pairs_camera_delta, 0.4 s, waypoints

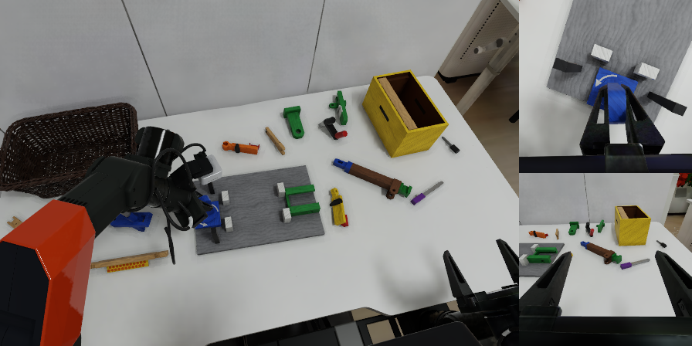R 355 130 519, -19 -87 45, 98 -15 11, 92. L -110 65 662, 42 23 87, 51 74 -44, 14. Camera 671, 0 -51 -86

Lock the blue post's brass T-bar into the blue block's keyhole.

L: position x=-1 y=-1 z=+1 rotation rx=+0.6 ry=-8.1 rz=-13.6 grip=-14
